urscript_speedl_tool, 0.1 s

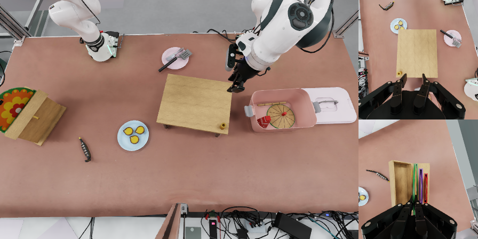R -835 718 354, 0 100 -1, -92 1 38, 6. L 200 664 394, -24 97 5, 18 0 98, 50. Camera 1046, -2 94 34, 100 2 0

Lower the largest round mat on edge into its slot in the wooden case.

speedl(in_tool([0.000, 0.001, 0.050, 0.00, 0.00, 0.00]), a=5) # right
rq_move(255) # right
speedl(in_tool([0.000, 0.000, 0.000, 0.00, 0.00, 0.00]), a=5) # left
rq_move(112) # left
